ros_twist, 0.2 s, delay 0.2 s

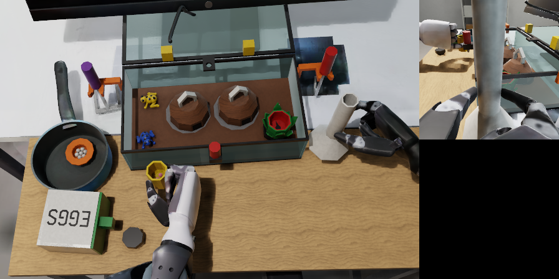R 502 -220 115, 9 98 -19, 100 -9 0, 26, tips 16 94 171, 16 137 186, 0 93 117, -19 97 120, -36 103 117. L 435 114 71, 69 64 -34, 68 -73 0, 37, tips -4 91 164, -3 146 176, 10 97 112, 24 100 112, 41 104 109. Camera 148 -4 874, 40 2 -91, -2 -100 -4

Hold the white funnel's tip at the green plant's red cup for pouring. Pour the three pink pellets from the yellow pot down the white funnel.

right_twist: {linear: {x: 0.001, y: 0.000, z: 0.002}, angular: {x: 0.00, y: 0.00, z: 0.00}}
right_gripper: {position: 0.000}
right_thumb: {thumb_x: 0.000, thumb_y: 0.000, thumb_z: 0.000}
right_index: {index_x: 0.000, index_y: 0.000, index_z: 0.000}
right_middle: {middle_x: 0.000, middle_y: 0.000, middle_z: 0.000}
right_ring: {ring_x: 0.000, ring_y: 0.000, ring_z: 0.000}
right_little: {little_x: 0.000, little_y: 0.000, little_z: 0.000}
left_twist: {linear: {x: 0.000, y: 0.000, z: 0.000}, angular: {x: 0.00, y: 0.00, z: 0.00}}
left_gripper: {position: 0.000}
left_thumb: {thumb_x: 0.000, thumb_y: 0.000, thumb_z: 0.000}
left_index: {index_x: 0.000, index_y: 0.000, index_z: 0.000}
left_middle: {middle_x: 0.000, middle_y: 0.000, middle_z: 0.000}
left_ring: {ring_x: 0.000, ring_y: 0.000, ring_z: 0.000}
left_little: {little_x: 0.000, little_y: 0.000, little_z: 0.000}
